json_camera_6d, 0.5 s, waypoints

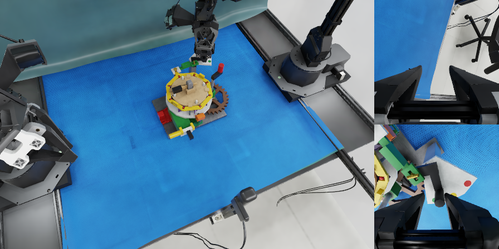R 58 -232 701, 0 46 89, 15 -88 45, 28. L -206 44 364, 55 50 67, 59 35 -73, 37. Camera 646, 2 -46 -89
{"right": {"position": [0.058, -0.232, 0.701], "rotation": [-0.989, -0.129, 0.067, 0.145, -0.879, 0.453], "gripper": 0.028}, "left": {"position": [-0.206, 0.044, 0.364], "rotation": [0.596, -0.796, 0.102, 0.587, 0.346, -0.732], "gripper": 0.037}}

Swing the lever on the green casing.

{"right": {"position": [0.056, -0.227, 0.693], "rotation": [-0.992, -0.122, 0.044, 0.128, -0.883, 0.452], "gripper": 0.027}, "left": {"position": [-0.206, 0.044, 0.364], "rotation": [0.595, -0.797, 0.104, 0.588, 0.344, -0.732], "gripper": 0.038}}
